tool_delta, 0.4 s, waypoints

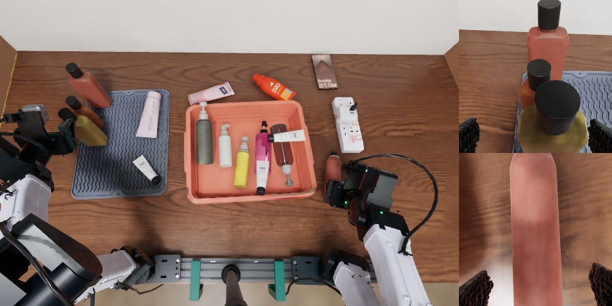R 338 724 167, 9 86 50, 98 0 -19, 70. L -453 607 313, -7 42 90, 100 2 7, 75. Camera 802, 1 93 36, 100 -2 0

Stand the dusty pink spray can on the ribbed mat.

R491498553500497501499 L487562445484499490501
